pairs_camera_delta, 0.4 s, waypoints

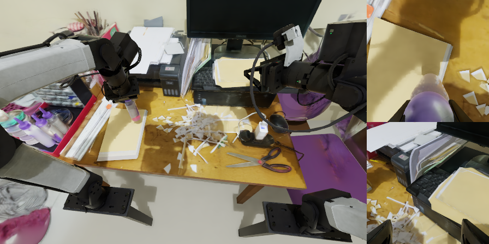R 203 -147 447, -51 -38 77, 83 -47 31, 63. L -200 -83 583, -8 29 95, 96 -23 15, 32. Camera 562, -5 -60 -80

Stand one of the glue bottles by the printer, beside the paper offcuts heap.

R: position x=+0 y=+0 z=+0 rotation rx=+0.0 ry=+0.0 rz=-0.1 grip=+1 | L: position x=+142 y=-81 z=+49 rotation rx=+4.6 ry=-0.5 rz=-1.4 grip=-32
